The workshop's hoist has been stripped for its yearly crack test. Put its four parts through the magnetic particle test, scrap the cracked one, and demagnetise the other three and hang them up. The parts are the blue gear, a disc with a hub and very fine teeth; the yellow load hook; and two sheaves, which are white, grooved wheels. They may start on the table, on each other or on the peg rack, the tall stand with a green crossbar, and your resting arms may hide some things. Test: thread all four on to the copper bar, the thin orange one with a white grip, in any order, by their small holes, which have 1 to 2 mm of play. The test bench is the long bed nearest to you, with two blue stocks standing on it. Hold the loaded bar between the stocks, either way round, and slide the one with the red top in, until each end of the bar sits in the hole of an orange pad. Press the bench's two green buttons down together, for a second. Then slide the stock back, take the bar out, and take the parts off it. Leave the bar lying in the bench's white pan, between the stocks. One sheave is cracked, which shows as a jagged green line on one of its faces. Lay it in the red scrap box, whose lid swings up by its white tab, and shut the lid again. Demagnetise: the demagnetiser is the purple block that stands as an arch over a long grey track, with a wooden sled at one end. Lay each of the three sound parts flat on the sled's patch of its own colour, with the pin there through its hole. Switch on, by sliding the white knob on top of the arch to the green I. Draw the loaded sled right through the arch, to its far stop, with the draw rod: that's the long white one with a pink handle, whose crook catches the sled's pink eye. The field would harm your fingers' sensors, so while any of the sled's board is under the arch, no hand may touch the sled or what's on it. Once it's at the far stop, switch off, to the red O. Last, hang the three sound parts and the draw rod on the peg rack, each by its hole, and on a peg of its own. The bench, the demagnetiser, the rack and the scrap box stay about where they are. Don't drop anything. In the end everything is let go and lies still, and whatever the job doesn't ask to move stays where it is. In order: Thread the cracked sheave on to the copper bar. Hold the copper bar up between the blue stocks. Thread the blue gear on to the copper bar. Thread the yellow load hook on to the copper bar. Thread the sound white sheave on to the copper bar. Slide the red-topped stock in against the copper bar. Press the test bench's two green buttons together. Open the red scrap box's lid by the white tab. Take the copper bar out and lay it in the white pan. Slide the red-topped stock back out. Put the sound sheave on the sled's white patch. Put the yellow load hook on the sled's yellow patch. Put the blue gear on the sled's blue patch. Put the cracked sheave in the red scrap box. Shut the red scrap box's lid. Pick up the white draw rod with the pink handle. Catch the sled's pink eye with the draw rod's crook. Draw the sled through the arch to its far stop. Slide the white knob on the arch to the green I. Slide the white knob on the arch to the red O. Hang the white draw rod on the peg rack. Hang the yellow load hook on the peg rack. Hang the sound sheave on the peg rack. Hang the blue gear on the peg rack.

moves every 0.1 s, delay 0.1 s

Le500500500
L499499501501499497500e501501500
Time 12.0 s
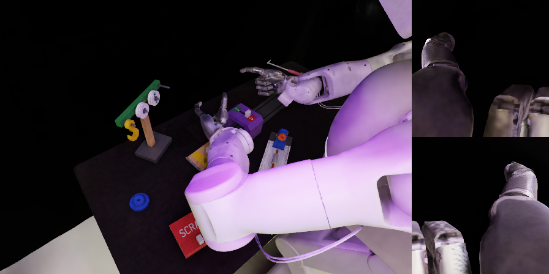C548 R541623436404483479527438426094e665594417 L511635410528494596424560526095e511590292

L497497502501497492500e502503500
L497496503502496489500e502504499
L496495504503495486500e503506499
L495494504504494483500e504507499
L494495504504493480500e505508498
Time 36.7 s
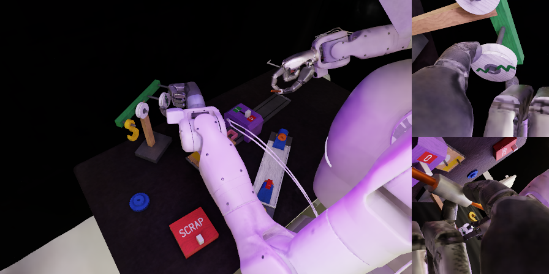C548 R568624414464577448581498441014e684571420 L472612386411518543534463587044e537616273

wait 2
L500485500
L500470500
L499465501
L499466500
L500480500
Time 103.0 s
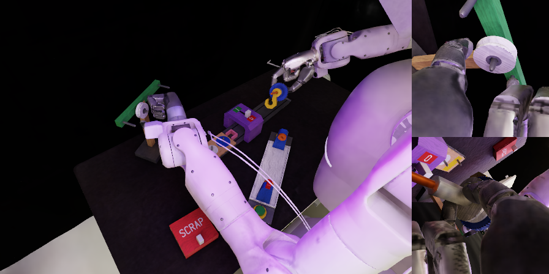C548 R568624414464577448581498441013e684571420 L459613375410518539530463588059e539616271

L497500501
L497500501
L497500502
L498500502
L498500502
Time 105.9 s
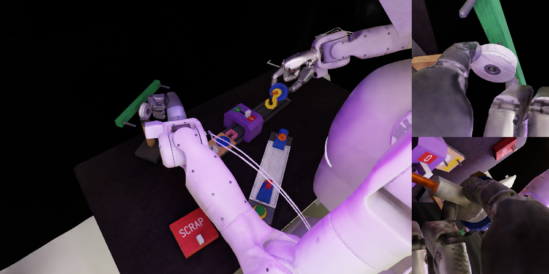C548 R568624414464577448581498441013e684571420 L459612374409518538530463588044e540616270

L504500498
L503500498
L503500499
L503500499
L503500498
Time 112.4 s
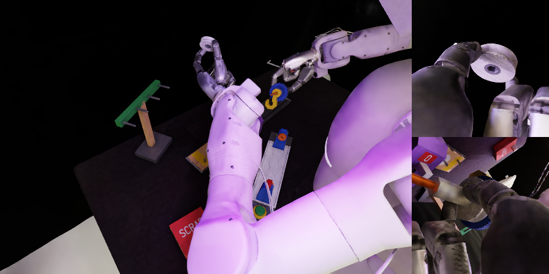C548 R568624414464577448581498441013e684571420 L509578400518445581448565555044e514592271

L523506499495502528490e494488498
L522507498496502528490e494488497
L522510496497502527490e495489497
L522511495497503526490e495489497
L521511494497503525490e495489497
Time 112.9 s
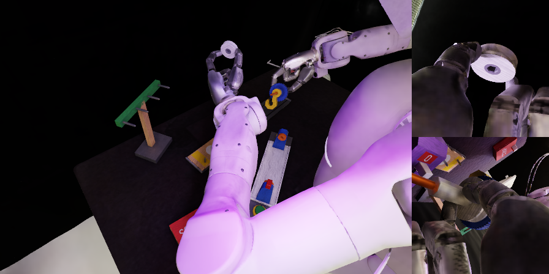C548 R568624414464577448581498441013e684571420 L522583399545469584423534554044e511586270

L519512493498503524490e496489497
L518514492499503524490e496490497
L517514491499503523490e497490496
L516514490499504522490e497491496
L515514490499504520490e498491496
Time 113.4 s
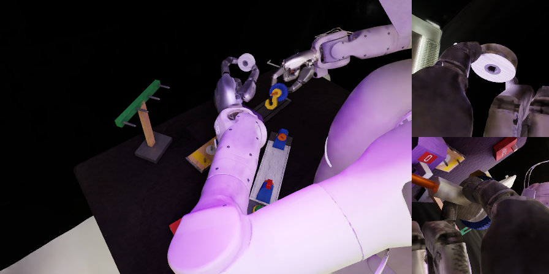C548 R568624414464577448581498441013e684571420 L533591394559496581419499559044e509580268

L513515490500504519490e498492497
L512514490500504518490e498492497
L511514489500504517490e498492496
L510513489500504515490e499493496
L509512490501504514490e499494497
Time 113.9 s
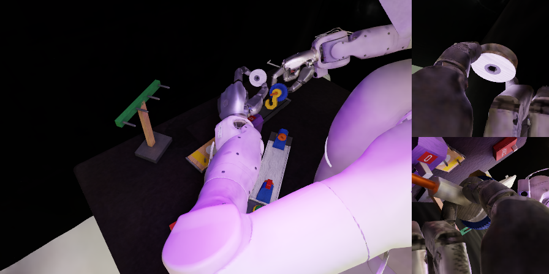C548 R568624414464577448581498441013e684571420 L540599388563517576429474565044e508576266

L508512490501503513490e499494497
L507511491500503511490e499495497
L506509492500503510490e499496497
L505508493500503509490e500496498
L504507494500502507490e500497498
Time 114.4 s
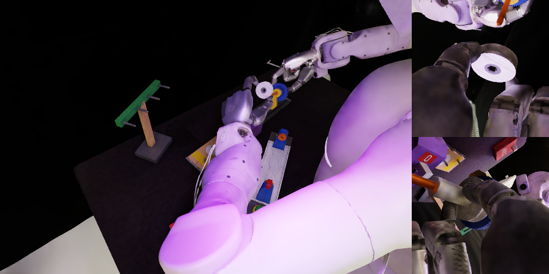C548 R568624414464577448581498441013e684571420 L543605384562530572440460569044e508574265

L503505495501502505490e500498499
L502503496501501503490e500498500
L501502498e500498499
Le500499500
hold
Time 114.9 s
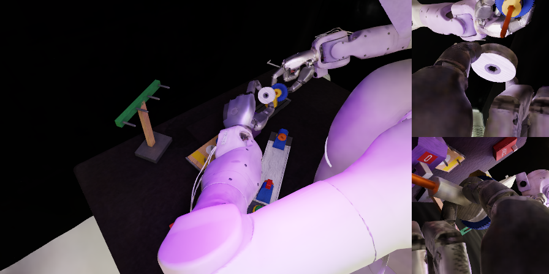C548 R568624414464577448581498441013e684571420 L545607382562533571443457570044e507573264

hold
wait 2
L500500501500501501490
L501501502
L503502502
L502503503
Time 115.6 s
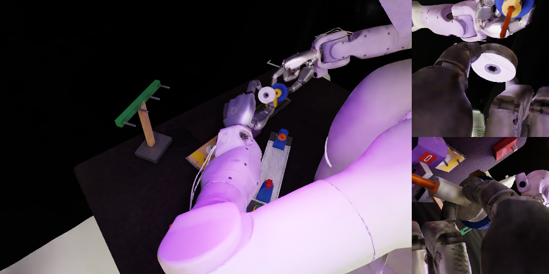C548 R568624414464577448581498441013e684571420 L545607382562533571444456570044e507573265

L501502503
L501502501
L501502501
L502502502
L502502503
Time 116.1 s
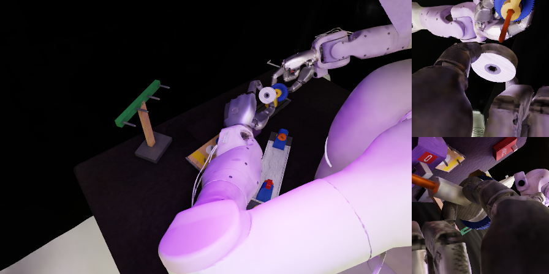C548 R568624414464577448581498441013e684571420 L546608384562533571444456570044e507574266

L502503503e502507500
L502503502e503508499
L501502501
L501502502
L501503502
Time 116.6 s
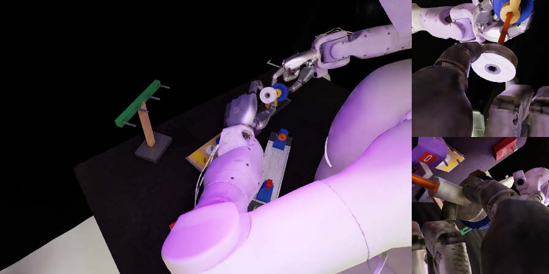C548 R568624414464577448581498441013e684571420 L547609385562533571444456570044e508576267

L502502502
L502502503
L502502503
L501502501
L501502501
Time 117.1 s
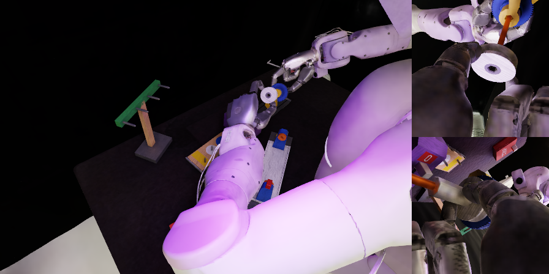C548 R568624414464577448581498441013e684571420 L547610386562533571444456570044e508578268

L502502502
L502502503
L501502503e503507500
L501502502e503507499
L501503501
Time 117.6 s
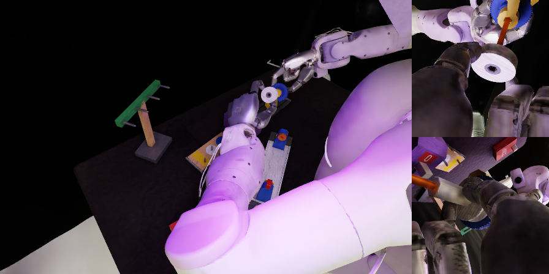C548 R568624414464577448581498441013e684571420 L548610387562533571444456570044e508579269

L501502502
L502502503
L502502503
L502502502
L502502502
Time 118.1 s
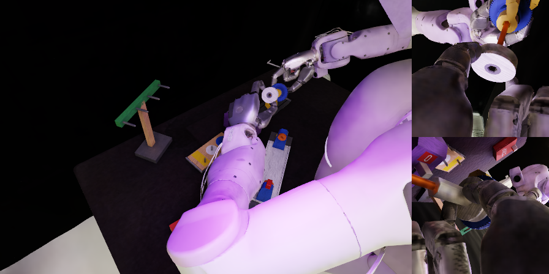C548 R568624414464577448581498441013e684571420 L549611388562533571444456570044e509581270

L502502503
L502502503
L501501502
L501502502
L502502503e503507500
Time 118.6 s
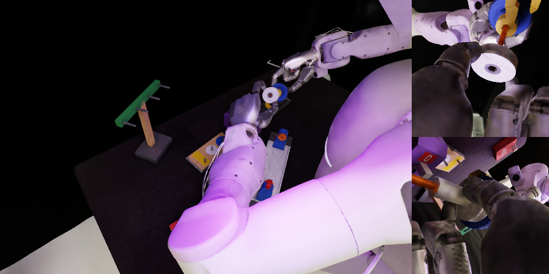C548 R568624414464577448581498441013e684571420 L550612390562533571444456570044e509582271

L502502503e503507500
L502502502
L502502503
L502502503
L501502502
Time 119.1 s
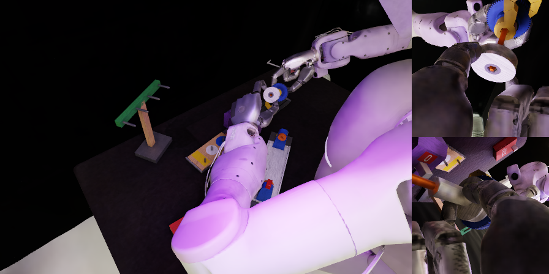C548 R568624414464577448581498441013e684571420 L551613391562533571444456570044e510584272

L501502502
L502502503
L502502503
L502501503
L501501502
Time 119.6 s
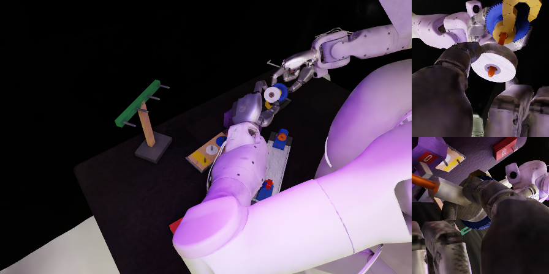C548 R568624414464577448581498441013e684571420 L552614392562533571444456570044e510585273

L501502502
L502502503
L502502503
L501502503e503507500
L501501502e503507499
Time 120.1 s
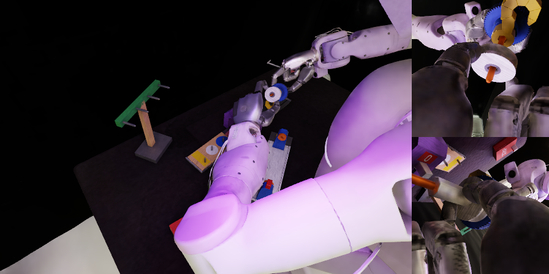C548 R568624414464577448581498441013e684571420 L553615394562533571444456570044e510586275

L502502502
L502502503
L502502503
L502502503
L502502502
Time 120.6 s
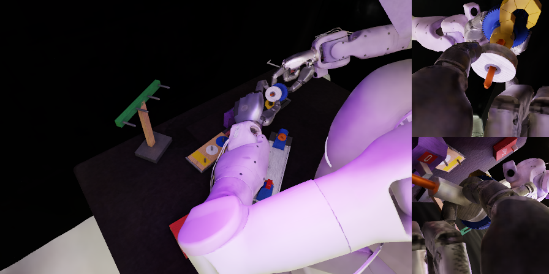C548 R568624414464577448581498441013e684571420 L554616395562533571444456570044e511588275

hold
hold
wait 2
L500500501500501500521
L500500500500501500521
L500500500500500500518
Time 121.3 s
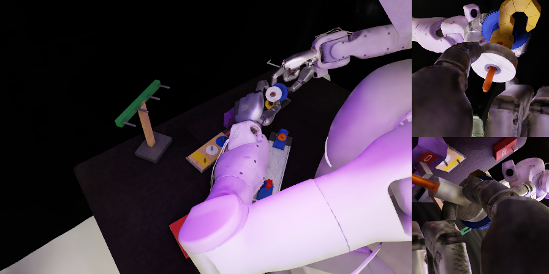C548 R568624414464577448581498441013e684571420 L554616395563533570444456570057e511589276

hold
hold
hold
hold
L492493489
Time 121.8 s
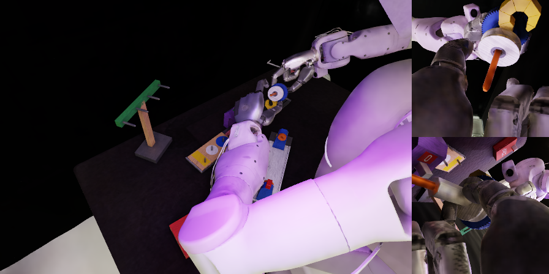C548 R568624414464577448581498441013e684571420 L554616395563533571444456570059e511588275

L485485479
L484482478
L485480479
L487477482
L489475485
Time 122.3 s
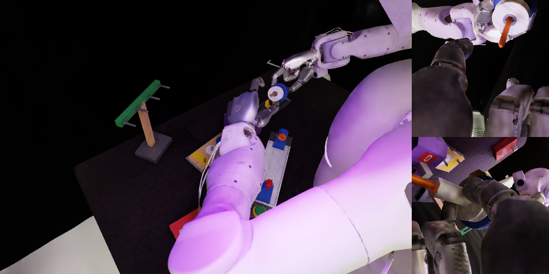C548 R568624414464577448581498441013e684571420 L547605384563533571444456570059e510580265

L494485492
L499497499
hold
hold
hold
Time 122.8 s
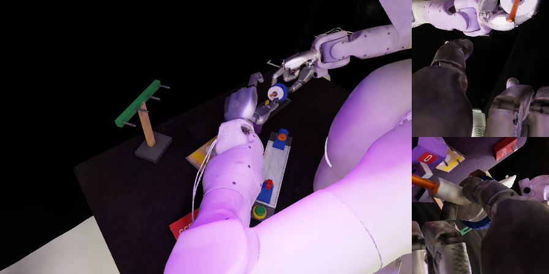C548 R568624414464577448581498441013e684571420 L545602382563533571444456570059e509575261

hold
L500500500500500500477
L500500500500500500477
L500500500500500500493
hold
hold
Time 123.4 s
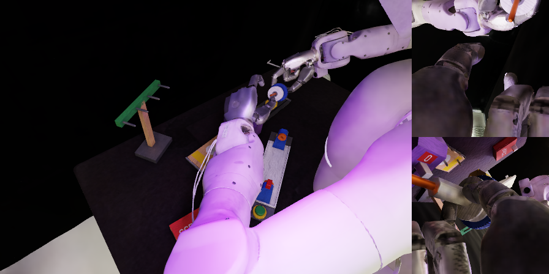C548 R568624414464577448581498441013e684571420 L545602382563533571444456570037e509575261

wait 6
L501501499499501501500e500499499
L505504496497504503500e501499497
L510508492496507505500e502500495
L514513487494510506500e503501494
L516518482491512508500e503500492
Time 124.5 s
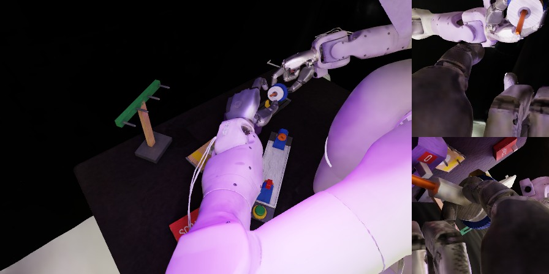C548 R568624414464577448581498441013e684571420 L548605380566541563452457577037e510575260

L516523478489513511500e504499490
L514527474487514513500e504499490
L510530470484514513500e504498489
L505532466483513514500e505498488
L499532463482512515500e505497488
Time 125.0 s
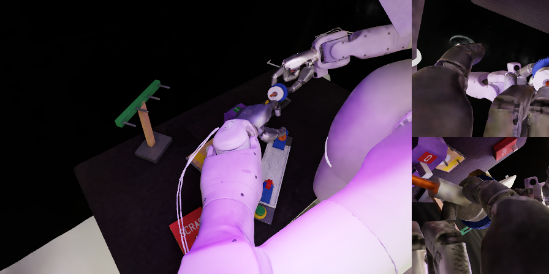C548 R568624414464577448581498441013e684571420 L556621364564571528486475596037e512575254

L494531461481510515500e504496489
L490529461481509515500e504496490
L486525462481507514500e504496492
L484520465482505513500e503496492
L484516469485504511500e503496494
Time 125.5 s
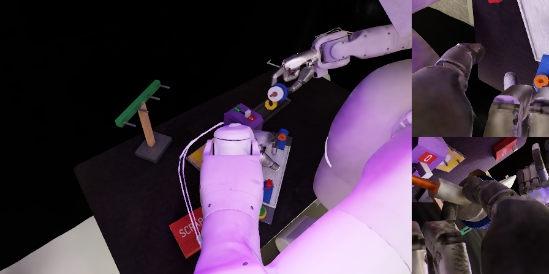C548 R568624414464577448581498441013e684571420 L550635345545589492503507600037e514573249

L486512474488503509500e502496495
L490508481490501507500e501497496
L494503489494501504500e501499498
L498501496e501499499
hold
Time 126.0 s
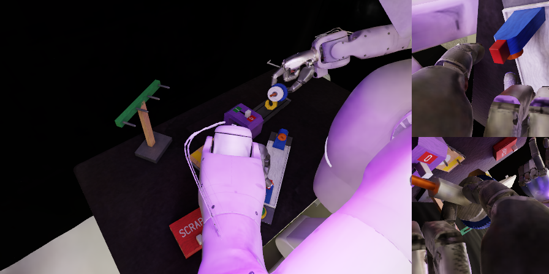C548 R568624414464577448581498441013e683571420 L545639334533591474505526596037e515572247

hold
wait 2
R499504492500498498490e497503501
R496516472502494493490e490511502
R494528449504489488490e481522502
R494533435507486486490e475533500
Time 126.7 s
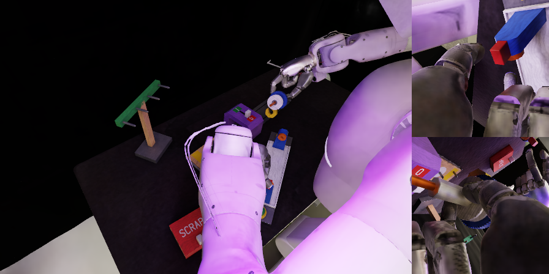C548 R567629406473581448584493447013e680575420 L545639334533591474505526596037e515571247

R495530431510486487490e473542495
R495521437512489491490e475548488
R495511451513493495490e479548481
R495503465512498498490e484543478
R495498479509501500490e489534479
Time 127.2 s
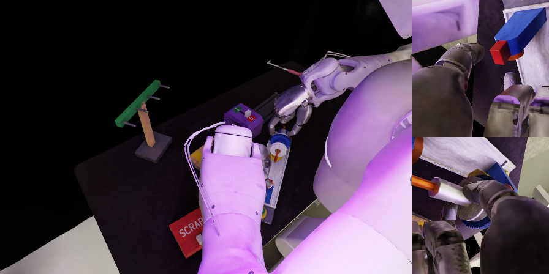C548 R565641375498593464591487461013e669597415 L545639334533591474505526596037e515571247

R497497490505501500490e494520486
R499499497e497507495
hold
hold
hold
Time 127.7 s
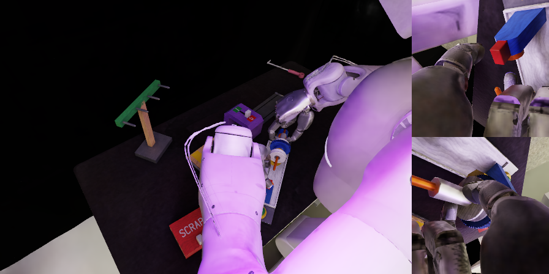C548 R564640371497596471591490459013e666605409 L545639334533591474505526596037e515571247

hold
R499504500501501500490
R499509500
R499509500501501500490
R500508500
R500504500
R500504500
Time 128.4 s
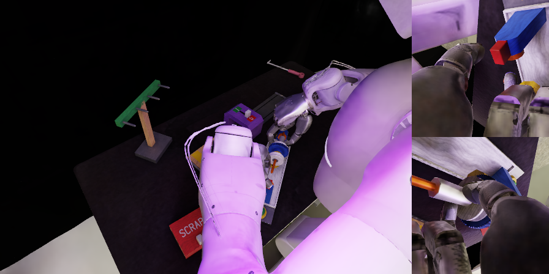C548 R563644371497596472590491458013e666606409 L545639334533591474505526596037e515571247

R500506500
R500506500501500499490
R500505500
R500505500
R500504500
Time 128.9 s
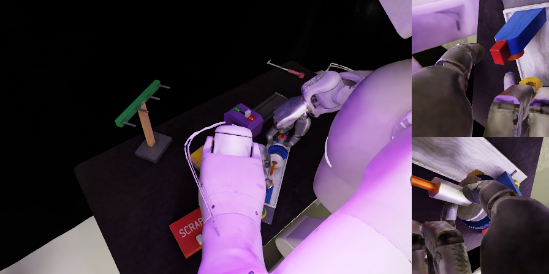C548 R563646371498596473590490458013e666607408 L545639334533591474505526596037e515571247

R500503500
R500503500e502505495
R500504500e502506494
R500504499
R500503500
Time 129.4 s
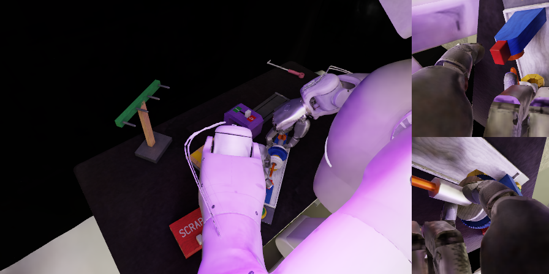C548 R563648371498596473590490458013e667608407 L545639334533591474505526596037e515571247

R500503500
R500504500
R500504500
R500504500
R500503500
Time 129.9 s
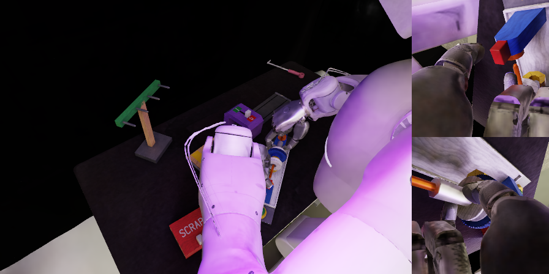C548 R563651371498596473590490458013e667609406 L545639334533591474505526596037e515571247

R500503500
hold
Re501504496
Re501504496
hold
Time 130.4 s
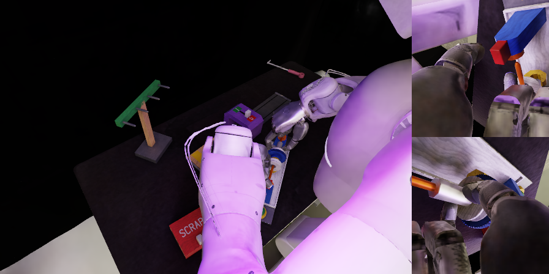C548 R563651371498596473590490458013e667609406 L545639334533591474505526596037e515572247

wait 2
L499501500
L499503501500499500500
L500503501
R500500500499499501490 L500504500
R500501500 L499504500500499500500
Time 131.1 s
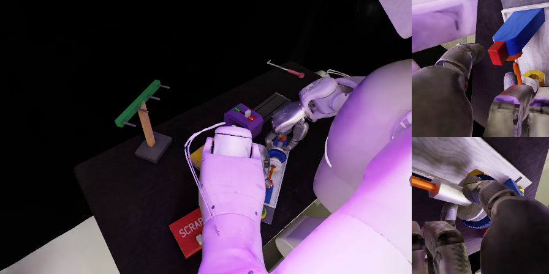C548 R563651371498596473590490458013e667609405 L544640335533591474504526596037e515572247

L499503500
L499503501
L499504501
R501501500 L500503500500499500500
L500503500e498496501
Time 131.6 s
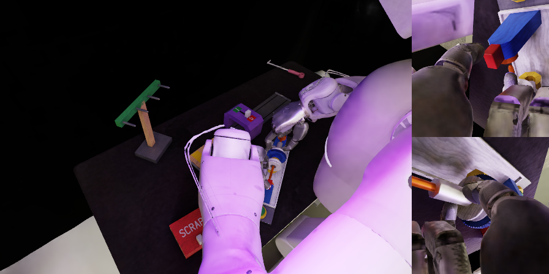C548 R564652371497596473590491458013e667609406 L544642335533591475503526597037e515573248

L499504501
L498502501
R501500501 L500502500
R501500502 L500504500
R501500502e503503497 L500504500
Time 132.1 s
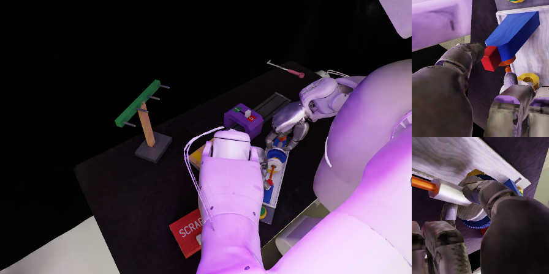C548 R564652371497596472591491459013e668609406 L544644335533591475502526597037e515573248

R501500502e503503497 L500504500500499500500
L499503500
R501500502 L500503500
R501500503 L500503500
R501500503 L500504500
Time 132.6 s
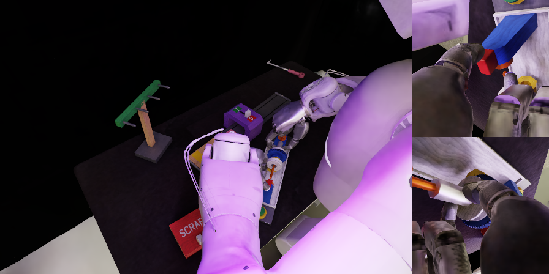C548 R564652372497596472591491459013e669610405 L544645335534591475502526597037e515573248

R501500502 L500504500
L500503499
L500504499e498497502
L500504500
L499503501
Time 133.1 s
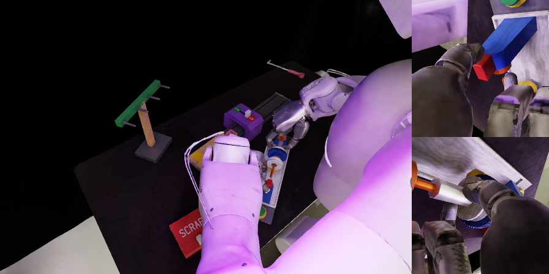C548 R564652372497596472590491458013e669609405 L544647335534591475502526597037e515573249

L499502500
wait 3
L500500501
L501500503
L501500503
L501500503
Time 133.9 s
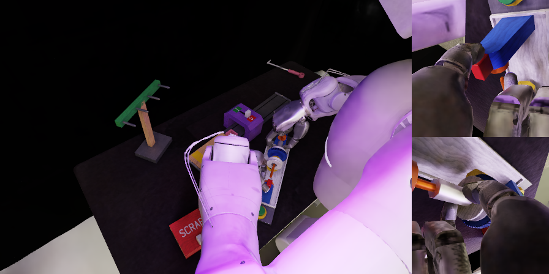C548 R564652373497596472590491458013e669609405 L544647336534591475502526597037e515574250

L501501503
L501501503
L501500503
L501500504
L501500504
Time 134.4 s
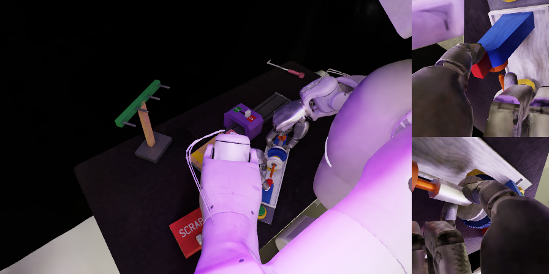C548 R564652373497596472590491458013e669609405 L545648337534591475502526597037e515576250

L501500503
L501500503
L501500504
L501500504
L501500504e497498504
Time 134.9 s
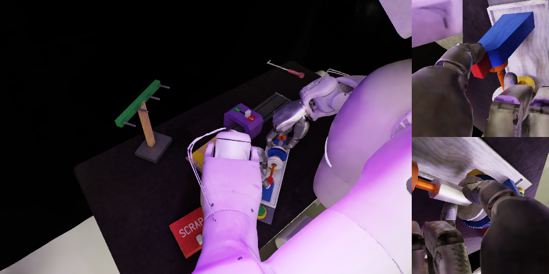C548 R564652373497596472590491458013e669609405 L545648339534591475502526597037e514577252

L501500503e497497504
L501499504
L501499505
L501500504
L501500504
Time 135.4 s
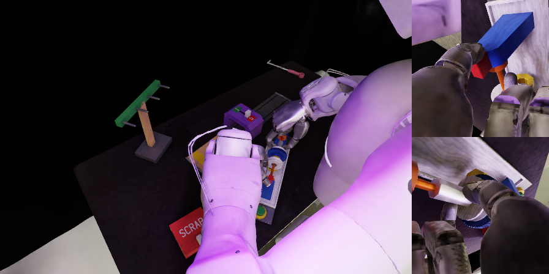C548 R564652373497596472590491458013e669609405 L546648341534591475502526597037e514578253

L501500503
L501500503
L501500504
L501500504
L501500504
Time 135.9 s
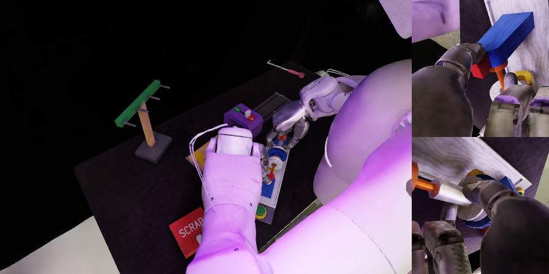C548 R564652373497596472590491458013e669609405 L547648342534591475502526597037e514579254

L501500503
L501500503
L501500504
L501500504
L500500500
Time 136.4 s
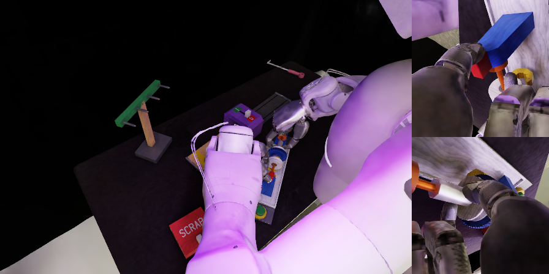C548 R565652373497596473590491458013e669609405 L547648344534591475502526596037e513580255

L500500500
hold
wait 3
R500500500499500500521
R500500500499500500521
R500500499499500500514
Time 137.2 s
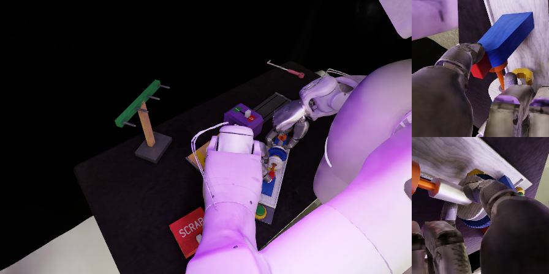C548 R564652373497596472590491458021e669609405 L547648344534591475502526597037e513580255

hold
hold
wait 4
L501500501
L501500503
L500500500
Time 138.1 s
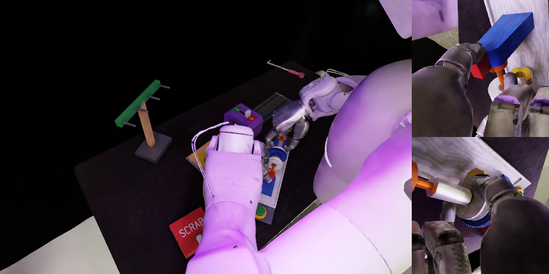C548 R564652373497596471590490458029e669609405 L547648344533591475501526596037e513580256

L500500500
hold
hold
R500494501 L500499499
R500488502 L499498499
R500486502 L499497498
